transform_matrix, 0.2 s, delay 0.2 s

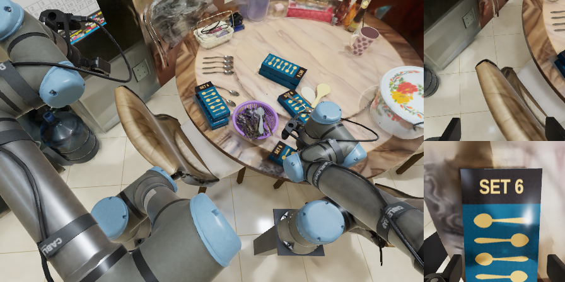R 275 -327 50, 0 0 -100, 81 -58 0, 87. L 367 357 414, 47 -1 -88, -1 -100 1, 88. Camera -127 -2 933, 47 2 -88, 2 -100 -1
right matrix: 0.582 0.813 0.002 0.275 0.813 -0.582 -0.001 -0.327 0.001 0.002 -1.000 0.050; gripper: 0.087
left matrix: 0.882 -0.008 0.471 0.367 -0.003 -1.000 -0.010 0.357 0.471 0.008 -0.882 0.414; gripper: 0.088

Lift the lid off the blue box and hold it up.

right matrix: 0.581 0.814 0.002 0.273 0.814 -0.581 0.000 -0.326 0.001 0.001 -1.000 0.045
